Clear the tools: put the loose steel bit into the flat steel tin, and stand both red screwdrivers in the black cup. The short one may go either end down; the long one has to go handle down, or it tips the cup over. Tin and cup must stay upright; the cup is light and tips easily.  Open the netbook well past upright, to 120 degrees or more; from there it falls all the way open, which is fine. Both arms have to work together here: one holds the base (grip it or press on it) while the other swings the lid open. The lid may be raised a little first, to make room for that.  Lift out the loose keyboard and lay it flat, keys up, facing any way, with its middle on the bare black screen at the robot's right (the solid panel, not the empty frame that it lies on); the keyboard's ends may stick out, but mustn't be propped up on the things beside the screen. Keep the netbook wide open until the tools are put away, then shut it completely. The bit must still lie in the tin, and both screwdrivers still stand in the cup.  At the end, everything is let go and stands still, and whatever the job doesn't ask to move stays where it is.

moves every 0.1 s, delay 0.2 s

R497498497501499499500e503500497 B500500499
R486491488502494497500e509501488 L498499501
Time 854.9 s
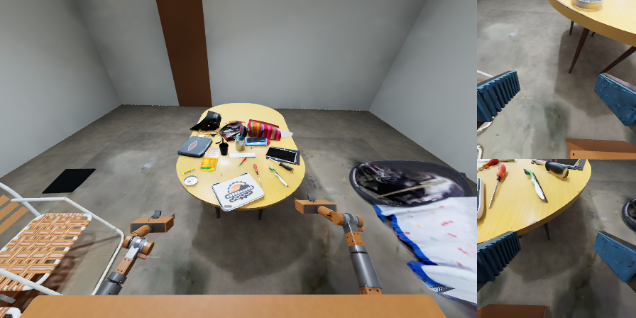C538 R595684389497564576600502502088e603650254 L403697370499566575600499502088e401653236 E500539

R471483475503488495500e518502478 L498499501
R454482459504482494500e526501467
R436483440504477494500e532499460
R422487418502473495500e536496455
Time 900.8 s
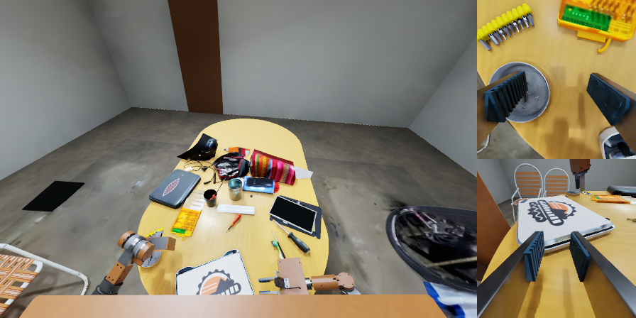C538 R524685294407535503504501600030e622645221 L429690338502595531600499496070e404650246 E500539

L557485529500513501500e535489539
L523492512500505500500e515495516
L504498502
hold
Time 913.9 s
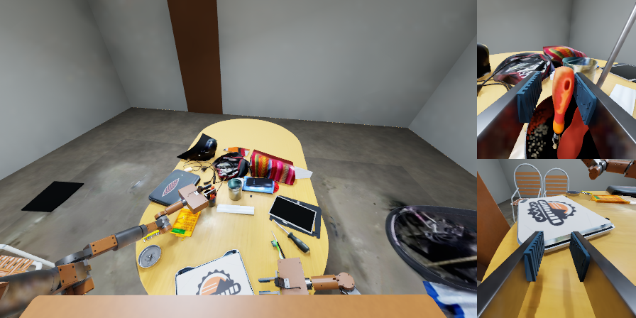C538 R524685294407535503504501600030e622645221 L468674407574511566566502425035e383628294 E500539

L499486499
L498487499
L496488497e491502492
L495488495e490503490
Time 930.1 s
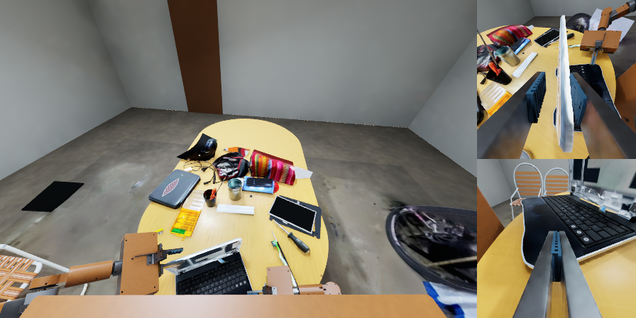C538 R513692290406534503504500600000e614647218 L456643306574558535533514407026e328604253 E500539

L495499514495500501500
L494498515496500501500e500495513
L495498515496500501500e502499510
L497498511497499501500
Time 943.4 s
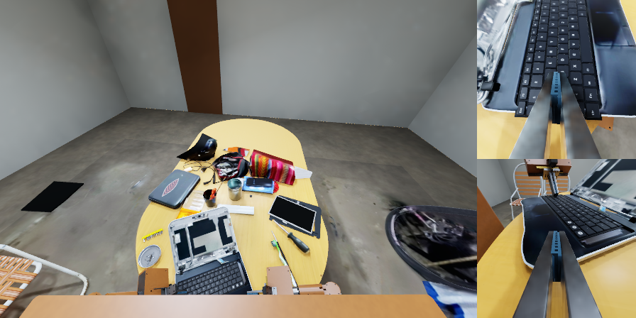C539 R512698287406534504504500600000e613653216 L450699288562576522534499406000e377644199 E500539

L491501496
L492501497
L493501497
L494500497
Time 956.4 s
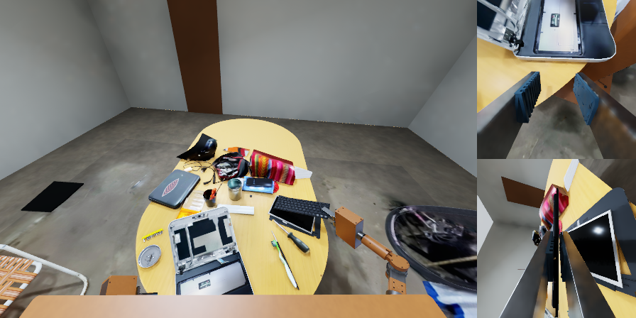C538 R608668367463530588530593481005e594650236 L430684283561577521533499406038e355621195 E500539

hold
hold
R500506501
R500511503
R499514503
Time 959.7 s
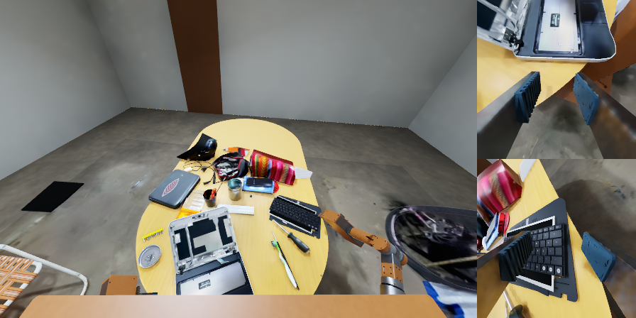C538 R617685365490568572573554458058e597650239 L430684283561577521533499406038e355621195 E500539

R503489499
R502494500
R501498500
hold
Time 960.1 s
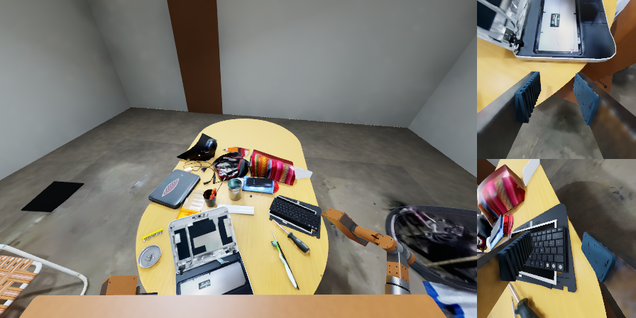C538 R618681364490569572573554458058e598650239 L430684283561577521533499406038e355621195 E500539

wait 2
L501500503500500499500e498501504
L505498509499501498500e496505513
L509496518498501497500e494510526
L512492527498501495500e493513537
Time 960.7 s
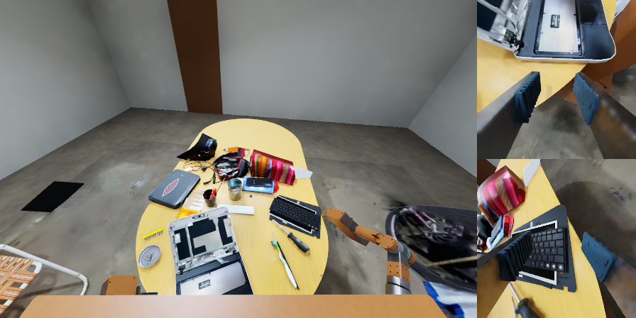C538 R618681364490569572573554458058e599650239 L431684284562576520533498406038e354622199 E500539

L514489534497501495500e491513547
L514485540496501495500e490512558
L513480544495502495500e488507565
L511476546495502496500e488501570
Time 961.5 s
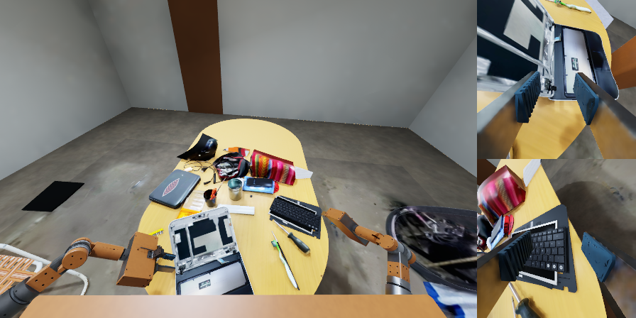C538 R618681364491569572573554458058e599650239 L442671312572569507528480406038e346626241 E500539

L495461538495499501500e489470554
L493462534495499502500e490468547
L492464529496499502500e492469539
L493469523497499502500e493473529
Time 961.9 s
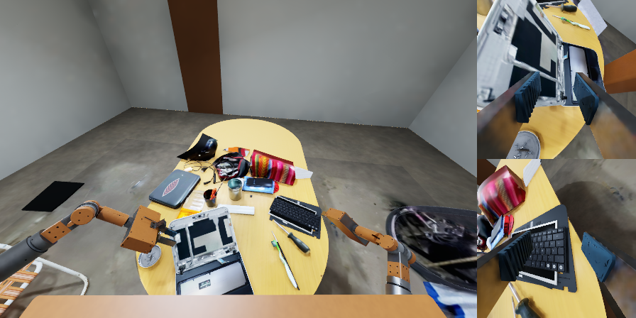C538 R618681364491569572573554458058e599650239 L440654330571571499529470409038e341614267 E500539

L494477516498499502500e495480520
L496486510e497488511
L499495504e498495503
hold
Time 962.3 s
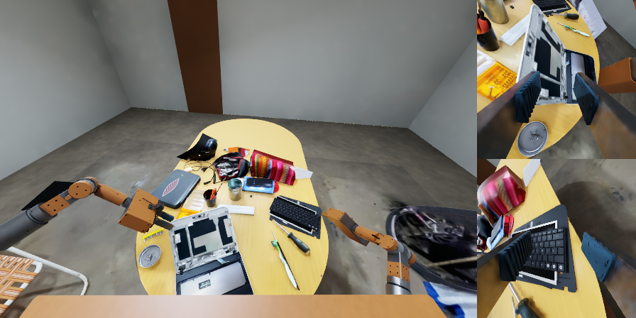C538 R618681364491569572573554458058e599650239 L438644336569572497530467410038e339606278 E500539

hold
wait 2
L500502504499500499500e501499503
L503507514497500499500e505497512
L505512525495500498500e510493524
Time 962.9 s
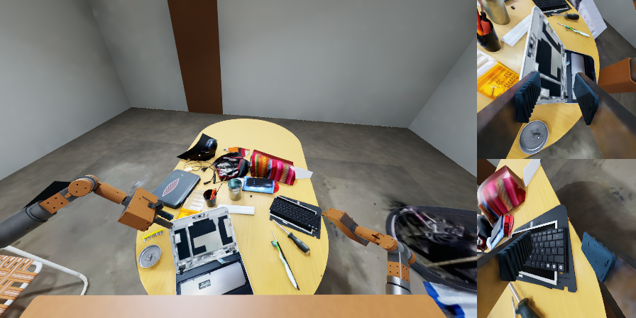C538 R618681364491569572573554458058e599650239 L438644337569572497530466411038e340604281 E500539

L506514533495500497500e513489531
L504514536495500498500e514487532
L503510531496500499500e514487529
L502505521e509490518
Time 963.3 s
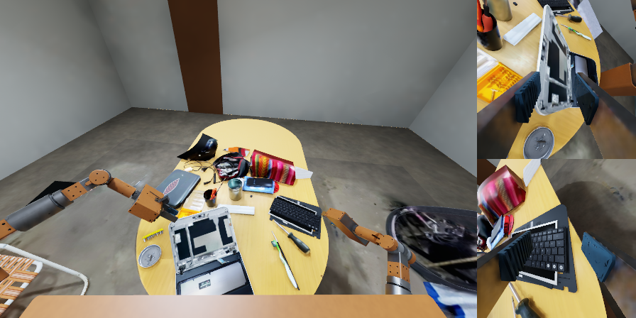C538 R618681364491569572573554458058e599650239 L439651349571569491529458414038e343601289 E500539

L500501509e503496507
L500500502
hold
hold
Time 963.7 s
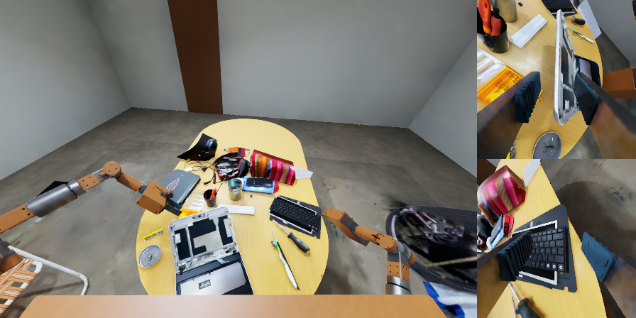C538 R618681364491569572573554458058e599650239 L440652354572569490529457415038e346598295 E500539

hold
L501505497
L502510495499499500500
L502513493
L502513492
L502511493
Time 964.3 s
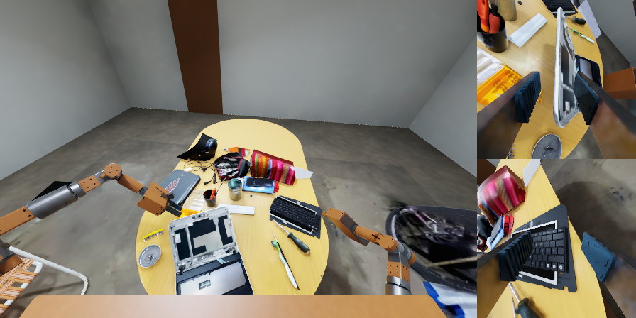C538 R618681364491569572573554458058e599650239 L441655353572569490530457415038e346600294 E500539

L502511493498500500500
L502512493
L502513493
L502513493
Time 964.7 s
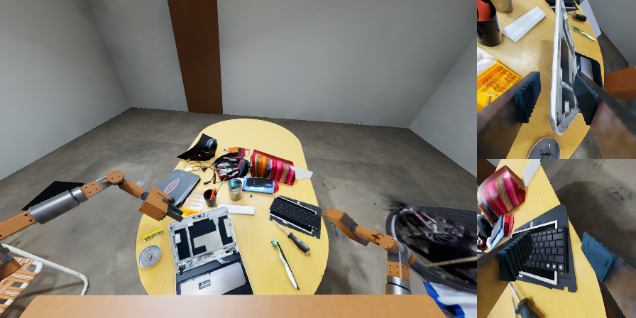C538 R618681364491569572573554458058e599650239 L442659350572568489530455416038e346602292 E500539

L502511494499500499500
L503502492501500500489
L503493491503500501489
L503490490504500502495
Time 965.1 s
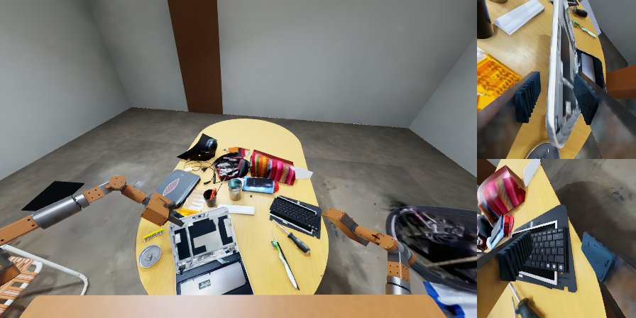C538 R618681364491569572573554458058e599650239 L443663348572568490530456415032e346603290 E500539

L503490491504500502500
L503490490504501501500
L502490490504500501500
L501494493
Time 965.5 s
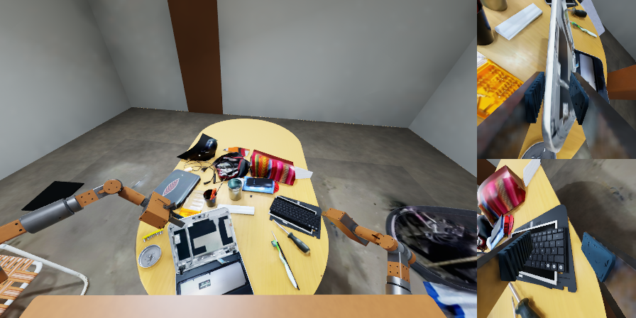C538 R618681364491569572573554458058e599650239 L444658344571570494530462413027e343602288 E500539

L502494492503500501500
L503492491505500501500
L503491489505500500500
L503492489505500500500
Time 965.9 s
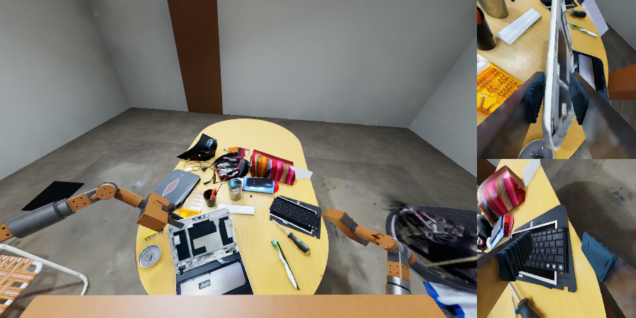C538 R618681364491569572573554458058e599650239 L445655341570571498531467411027e340600285 E500539

L503492489505500500500
L503491489504499500500
L502495492503499501500
L502496491504500500500
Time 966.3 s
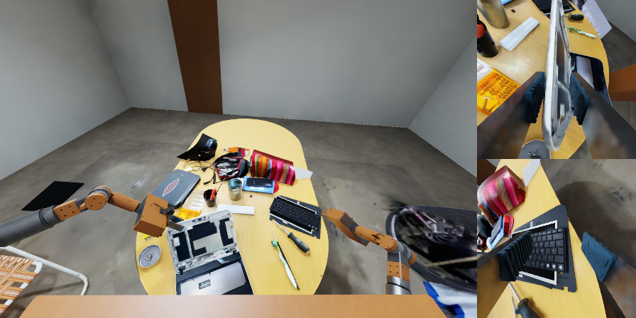C538 R618681364491569572573554458058e599650239 L447651337570571504532474409027e336599281 E500539

L504494489505500499500
L504494487505500499500e496506486
L504494487505500499500e497507486
L504494487504499499500
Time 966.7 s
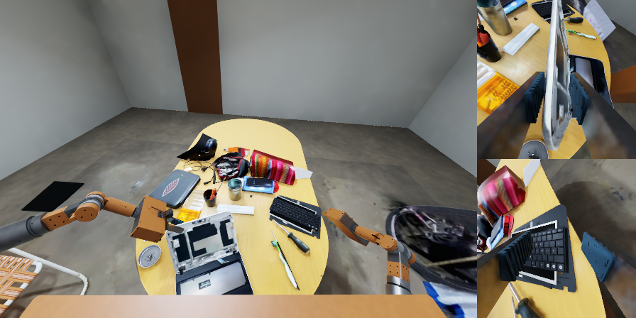C538 R618681364491569572573554458058e599650239 L448649333570570510532481407027e334599277 E500539

L503494487505499499500
L502496491503500500500
L503498490503500500500
L504496489505500499500
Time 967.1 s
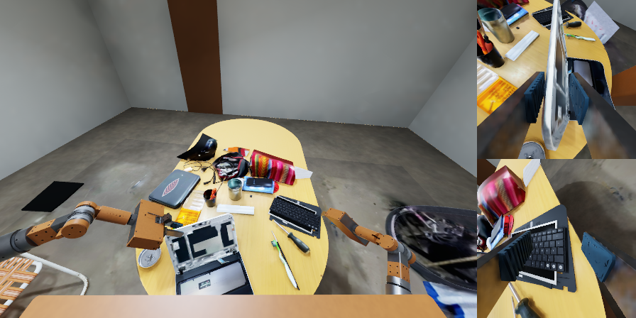C538 R618681364491569572573554458058e599650239 L449646328571569515533486407027e333602271 E500539

L504497486505500499500
L504497486505500499500
L505497485505500499500
L504497485505500499500
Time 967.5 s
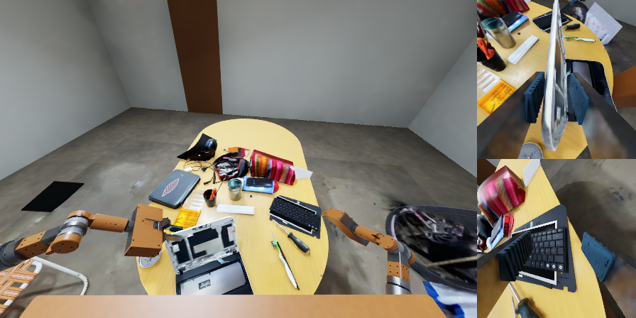C538 R618681364491569572573554458058e599650239 L451644324572567521533494406027e332604266 E500539

L503498489e498502491
L503499490503500500500e499502491
L504499488505500500500
L505500485504500499500
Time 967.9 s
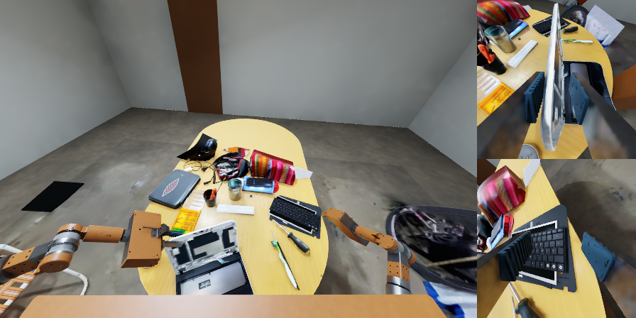C538 R618681364491569572573554458058e599650239 L452643320572565526533501406027e332607260 E500539

L505500485504500498500
L505500485505500499500
L505500485505500499500
L504499489503500499500e498499491
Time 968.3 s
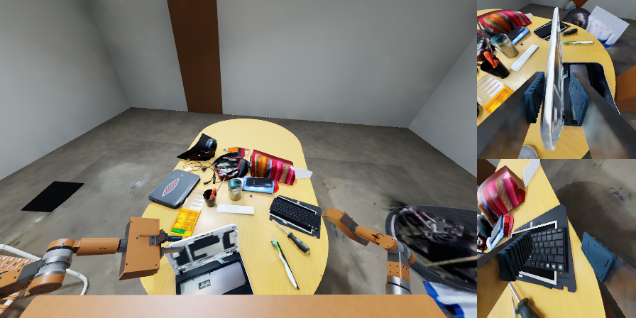C539 R617687361491569572573554458058e597656237 L453649312573562531533507406027e331615251 E500539

L503501489503500500500
L504502488504501501500
L504504485504501501500
L504502486505501500500
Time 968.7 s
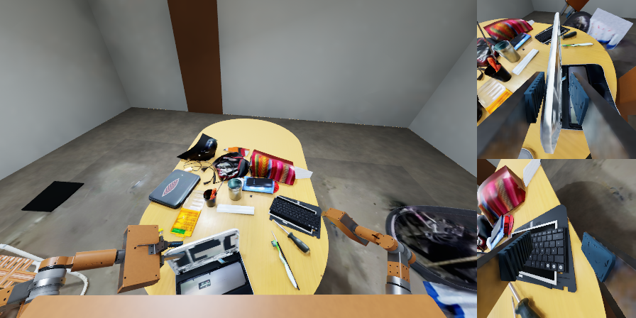C539 R617687361491569572573554458058e597656237 L454649308573559534534512407027e330615248 E500539

L504503484504501500500
L505503485504500500500
L504503489
L503503490502500501500
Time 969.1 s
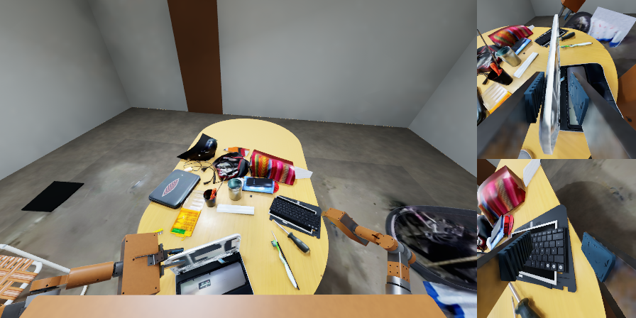C539 R617687361491569572573554458058e597656237 L456649302573556539533521408027e329613247 E500539

L504503489504500502500
L505504486504500502500
L505505486504500501500
L505505485503500501500
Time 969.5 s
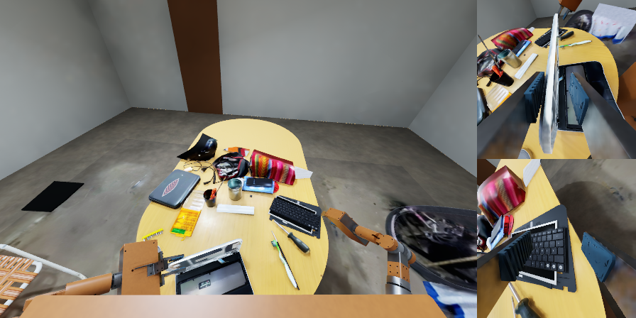C539 R617687361491569572573554458058e597656237 L458650297572556542532526409027e330616242 E500539

L505504486503500501500
L504503490502500501500
L504504491503500501500
L504506489504500502500
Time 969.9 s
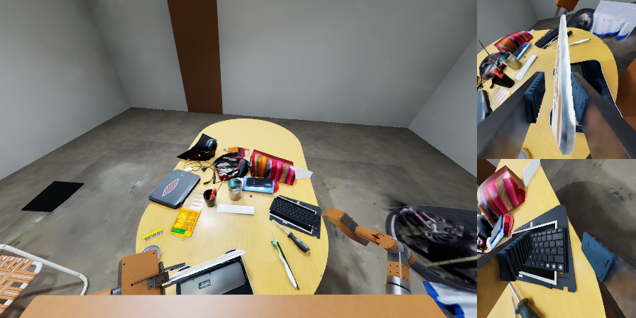C539 R617687361491569572573554458058e597656237 L460652292571554544532531410027e333621233 E500539

L504507487503500502500
L504507487504500501500e516511460
L504507487504500501500e518510454
L504508487503499502500
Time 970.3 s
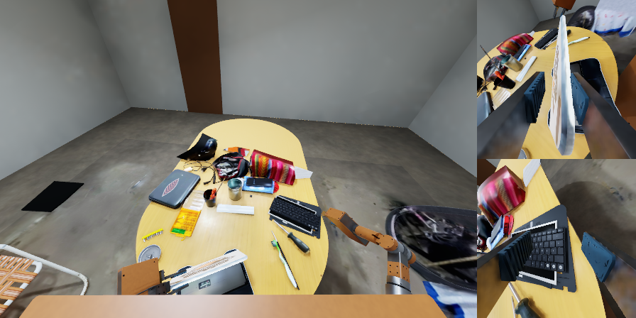C539 R617687361491569572573554458058e597656237 L461654288570553548530539413027e337624224 E500539

L503505491
L503505491503500501508
L504507490504500501508e514501466
L504510489504500502500e517500461
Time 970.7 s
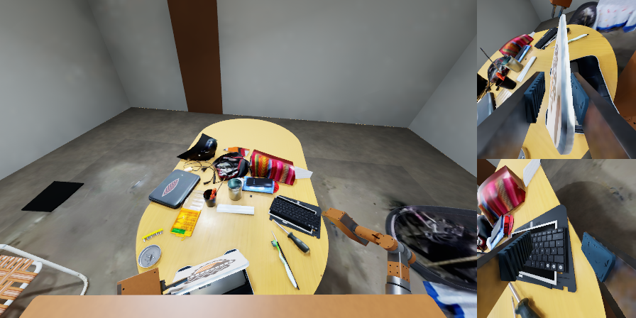C539 R617687361491569572573554458058e597656237 L463656284569552551530543415031e343626210 E500539

L503510489504499502500
L503509489504499502500
L504509489504499502500
L502506493
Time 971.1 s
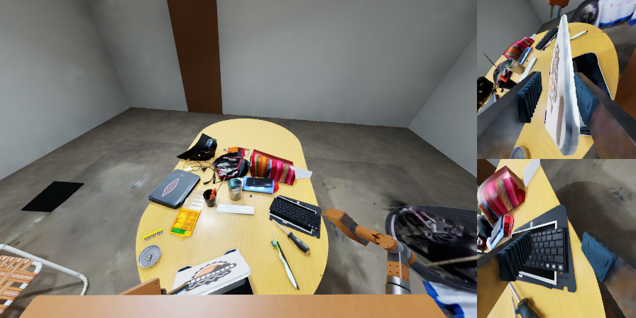C539 R617687361491569572573554458058e597656237 L464660280567550554529550418035e348626198 E500539

L502507493502500501500
L503509492504500502500
L503512490504499503500e519495470
L503511491503499503500e521494469
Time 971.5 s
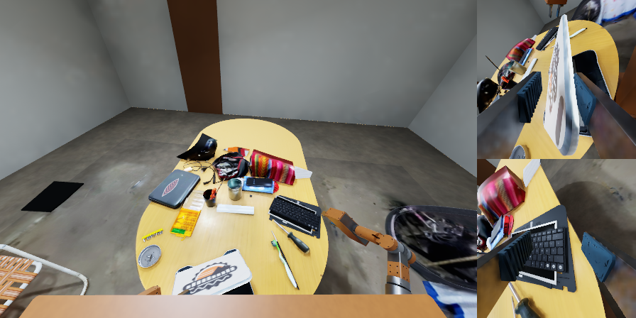C539 R617687361491569572573554458058e597656237 L465663276566549557527555421035e352624189 E500539

L503511491503498503500
L503510491504498503500
L501508493e511495485
L501509495502499501500e511495487
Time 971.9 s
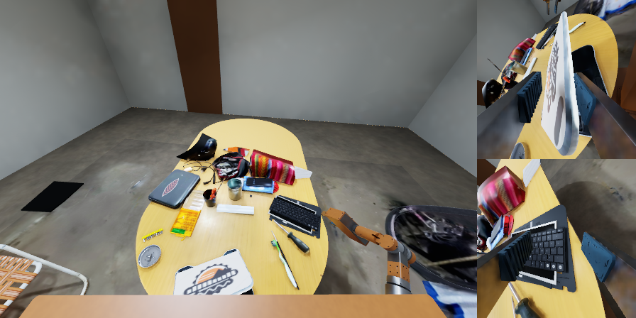C539 R617687361491569572573554458058e597656237 L467667273562548561526561425035e360622177 E500539

L502511494504500502500
L502513493503499503500
L502513493503498503500
L502512493504498503500e542485466
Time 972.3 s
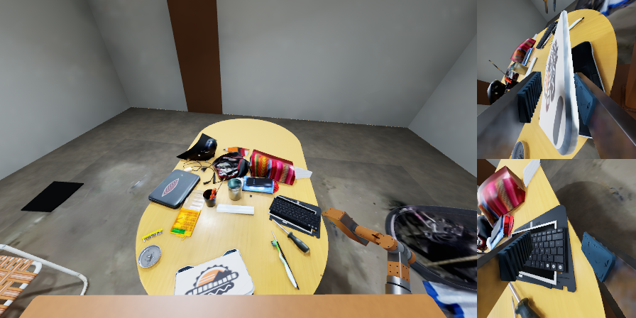C539 R617687361491569572573554458058e597656237 L468671270561547564525565428035e369618168 E500539

L501513493503498503500
L500510495
L500510496501499501500
L501512496502499501500e542489482
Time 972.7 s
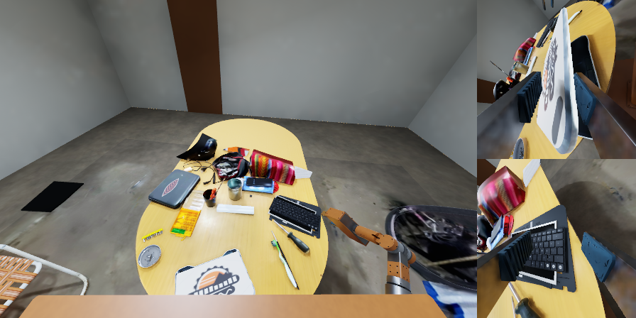C539 R617687361491569572573554458058e597656237 L469676267558546567524569432035e385614157 E500539

L500514496501498502500
L501513496501499501500
L501513496502499501500
L501514496e537493494
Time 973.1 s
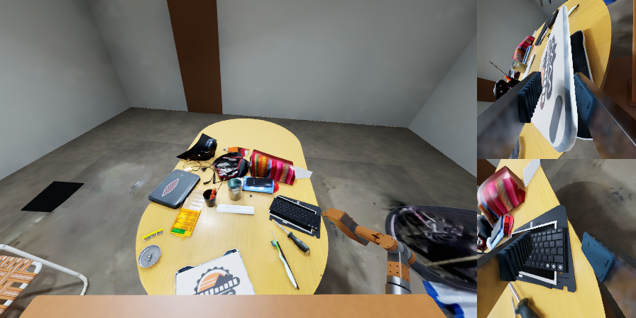C539 R617687361491569572573554458058e597656237 L469681266557545569523572434035e399610152 E500539

L501510497
L500510499
L500512498
L500514498499500500500
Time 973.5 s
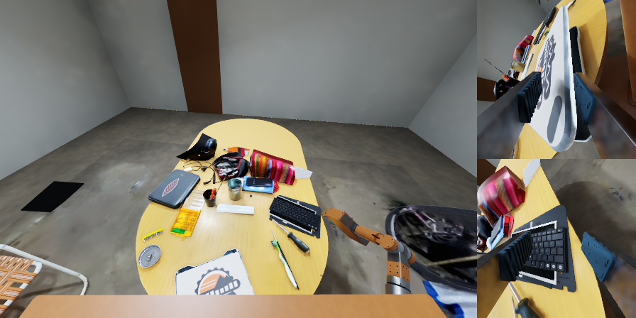C539 R617687361491569572573554458058e597656237 L470686264556545570523572435035e409609150 E500539

L500514499e501506504
L501514499499500500500
L501514498
L500509499499500500500
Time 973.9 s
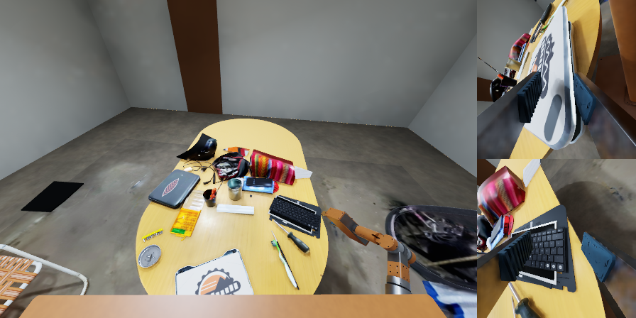C539 R617687361491569572573554458058e597656237 L470692263556546569523571434035e411610151 E500539

L500506500
L501505500
L500506500499500499500
L500506500
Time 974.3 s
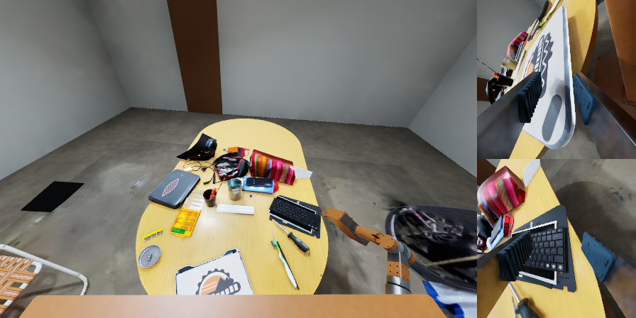C539 R617687361491569572573554458058e597656237 L470695262556547568523571433035e412612152 E500539

L502503495
L504500489
L505499487
L504499488
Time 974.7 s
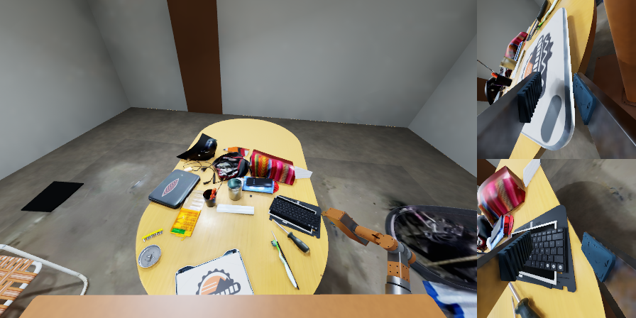C539 R617687361491569572573554458058e597656237 L471696261557546568523571433035e414611152 E500539

L500494493500499500535
L497489497500500500535
L497487497500500500526e487492495
L498486497500500500513
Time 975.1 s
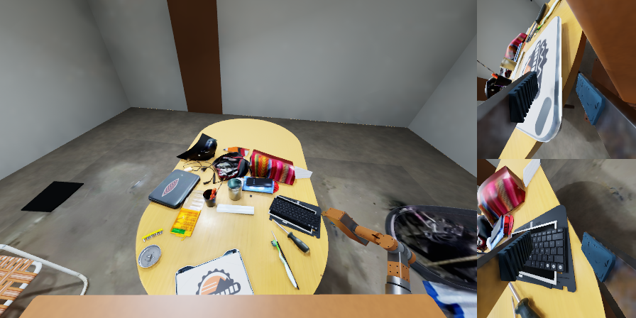C539 R617687361491569572573554458058e597656237 L471694258556546569524570433057e416607150 E500539

L499489497
L497490498
L497488498
L497486497
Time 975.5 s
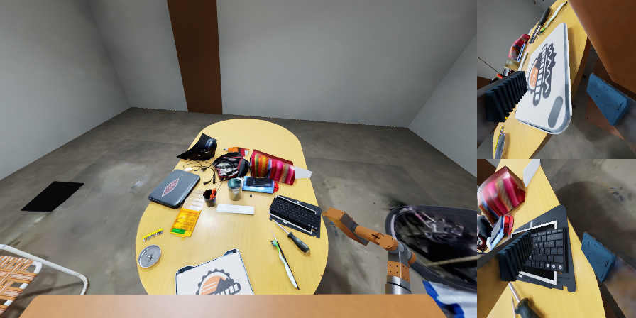C539 R617687361491569572573554458058e597656237 L470689257556546569524570433070e412604148 E500539

L497486497
L498490497
L499495498
hold
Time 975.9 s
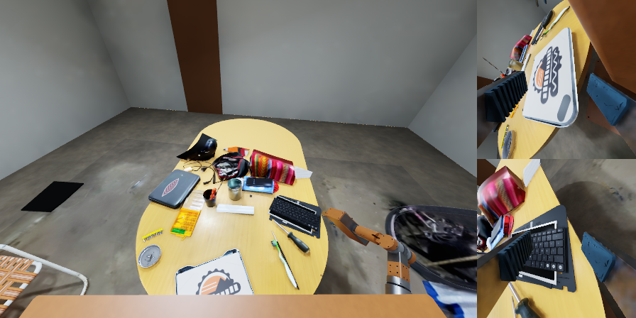C539 R617687361491569572573554458058e597656237 L469684256556546569524570433070e410601146 E500539

hold
hold
hold
hold
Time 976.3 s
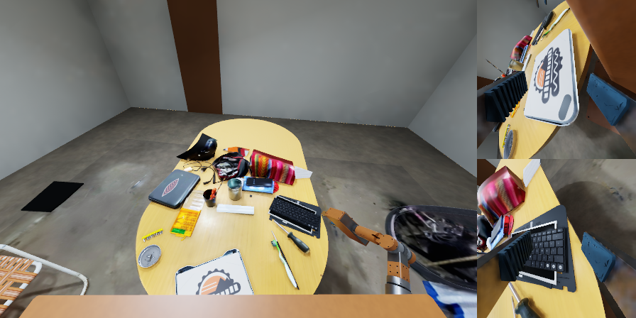C539 R617687361491569572573554458058e597656237 L469683256556546569524570433070e409600146 E500539

hold
hold
hold
hold
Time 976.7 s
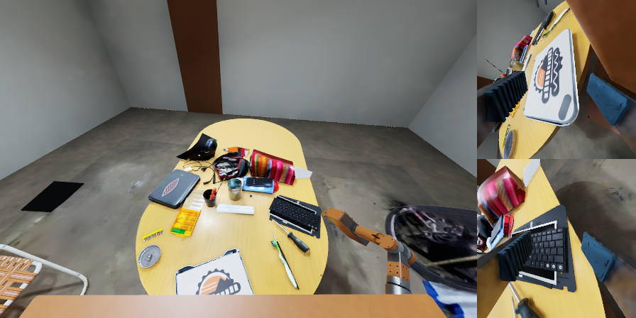C539 R617687361491569572573554458058e597656237 L469683256556546569524570433070e409600146 E500539

hold
hold
hold
hold
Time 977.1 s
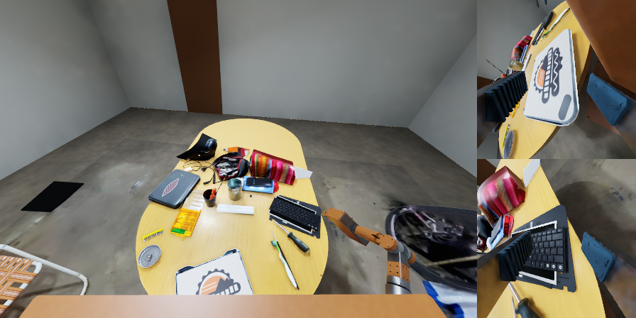C539 R617687361491569572573554458058e597656237 L469683256556546569524570433070e409600146 E500539

done
